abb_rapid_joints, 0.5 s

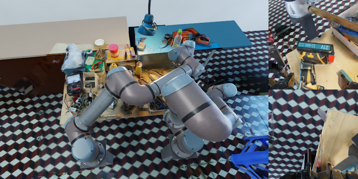R joints 23 -103 146 -134 -64 -79, 345 -473 71, 42 16 -90, -23 97 6, 34. L joints 29 -35 38 -78 -114 -27, 396 -367 127, -47 0 -88, 44 87 -23, 87. Camera -118 30 1006, 50 -3 -86, -8 -100 -1
T_ROB_R: MoveAbsJ [22.9,-102.7,146.3,-134.2,-64.0,-78.8], vmax, fine, tool0;
T_ROB_R: g_MoveTo 34.2;
T_ROB_L: MoveAbsJ [29.0,-35.5,38.4,-78.2,-114.4,-27.4], vmax, fine, tool0;
T_ROB_L: g_MoveTo 87.3;

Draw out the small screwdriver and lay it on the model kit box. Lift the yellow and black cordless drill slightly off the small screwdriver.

T_ROB_L: MoveAbsJ [28.5,-32.7,34.2,-76.0,-115.3,-27.6], vmax, fine, tool0;
T_ROB_L: g_MoveTo 87.6;
